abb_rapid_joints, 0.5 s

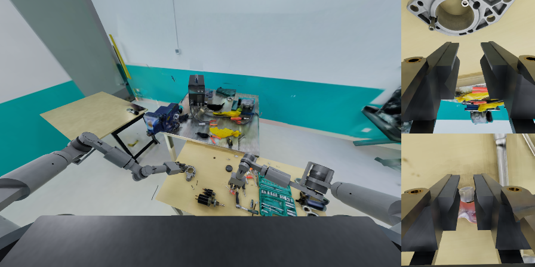R joints 126 -76 -136 -71 36 83 76, 437 -247 32, 5 -2 -100, -39 -92 0, 12. L joints 30 62 35 -89 22 38 60, 563 137 123, 48 -48 -74, 71 70 0, 20. Torso joints 88. Base. Camera 105 1 959, 71 1 -71, 0 -100 -1
T_ROB_R: MoveAbsJ [126.3,-75.8,-135.6,-70.9,36.2,82.9,75.9], vmax, fine, tool0;
T_ROB_R: g_MoveTo 12.5;
T_ROB_L: MoveAbsJ [29.8,62.3,34.8,-89.1,21.8,38.1,59.8], vmax, fine, tool0;
T_ROB_L: g_MoveTo 20.4;
Set_torso [88.0];
Set_base [0.0,0.0,0.0];

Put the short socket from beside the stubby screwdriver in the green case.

T_ROB_R: MoveAbsJ [129.6,-72.2,-130.6,-86.9,39.9,99.2,80.4], vmax, fine, tool0;
T_ROB_R: g_MoveTo 0.0;
T_ROB_L: g_MoveTo 21.9;
Set_base [-0.1,0.0,0.0];
